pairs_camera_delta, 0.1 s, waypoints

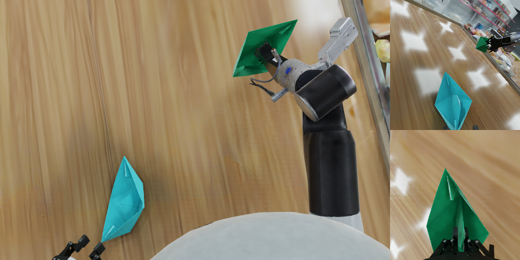R 139 -154 996, -27 -37 89, 54 70 46, 7. L -206 229 934, 55 -64 54, 78 16 -61, 40. Camera 1055, 0 -21 -98

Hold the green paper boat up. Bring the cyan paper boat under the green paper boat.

R: position x=+0 y=+0 z=-1 rotation rx=+0.0 ry=+0.4 rz=-0.2 grip=-1 | L: position x=+1 y=+0 z=+1 rotation rx=+0.5 ry=-0.3 rz=+0.0 grip=+1
